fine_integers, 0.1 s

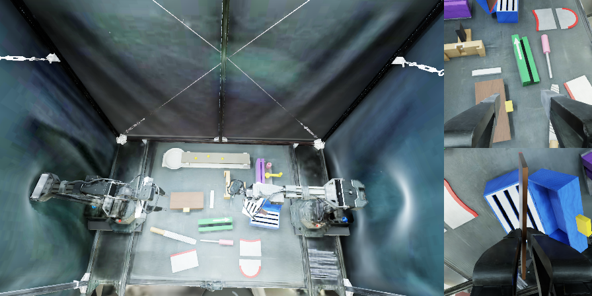R 14 -164 186, -2 -10 -99, 88 -48 3, 4. L -11 215 313, -4 -78 -62, -100 6 -1, 40. Camera -218 -1 1239, 44 -1 -90, 2 -100 2
1367,-16435,18588,26374,15599,-1027,377,-1111,21485,31278,16231,-17289,7922,3982

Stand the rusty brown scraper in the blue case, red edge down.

-591,-19759,17991,24647,18027,-1375,0,-1237,21061,30209,16344,-17649,7670,4016
